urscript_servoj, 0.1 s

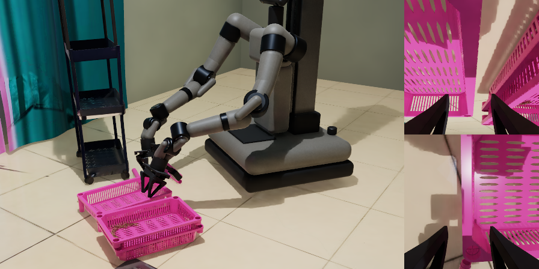R joints -27 3 -36 -61 -44 7 -67, 517 19 99, -1 35 -94, 97 25 8, 43. L joints -25 20 -28 -69 -111 -38 -41, 578 185 101, 46 12 -88, -25 97 0, 43. Camera 938 1688 881, -33 -88 -34, -93 36 0
servoj([-0.4685, 0.0518, -0.6275, -1.0600, -0.7636, 0.1254, -1.1666]) # right
rq_move(132) # right
servoj([-0.4344, 0.3423, -0.4802, -1.2031, -1.9388, -0.6604, -0.7175]) # left
rq_move(133) # left

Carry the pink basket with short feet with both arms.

servoj([-0.4605, 0.0357, -0.6181, -1.0301, -0.7764, 0.1065, -1.1520]) # right
rq_move(131) # right
servoj([-0.4313, 0.3231, -0.4795, -1.1706, -1.9627, -0.6464, -0.6963]) # left
rq_move(130) # left
